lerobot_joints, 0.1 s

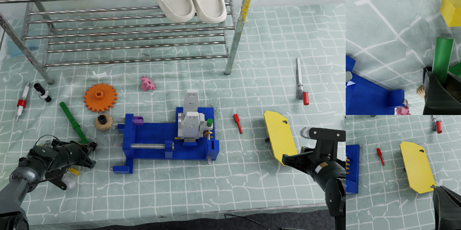R joints -7 42 -42 -1 55 1, 201 -333 210, 60 -13 -79, -18 -98 3, 0. L joints 9 84 -31 -53 25 -99, 293 259 35, 42 -26 -87, 54 84 1, 15. Camera -8 -1 899, 43 -1 -90, -5 -100 -1
{"right_j1.pos": -7.3, "right_j2.pos": 41.7, "right_j3.pos": -42.1, "right_j4.pos": -0.9, "right_j5.pos": 55.4, "right_j6.pos": 1.2, "right_grip.pos": 0, "left_j1.pos": 8.6, "left_j2.pos": 83.9, "left_j3.pos": -31.3, "left_j4.pos": -52.8, "left_j5.pos": 25.1, "left_j6.pos": -99.0, "left_grip.pos": 15}

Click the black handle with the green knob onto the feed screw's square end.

{"right_j1.pos": -7.3, "right_j2.pos": 41.7, "right_j3.pos": -42.1, "right_j4.pos": -0.9, "right_j5.pos": 55.4, "right_j6.pos": 1.2, "right_grip.pos": 0, "left_j1.pos": 9.1, "left_j2.pos": 83.6, "left_j3.pos": -31.0, "left_j4.pos": -53.1, "left_j5.pos": 26.0, "left_j6.pos": -98.8, "left_grip.pos": 9}
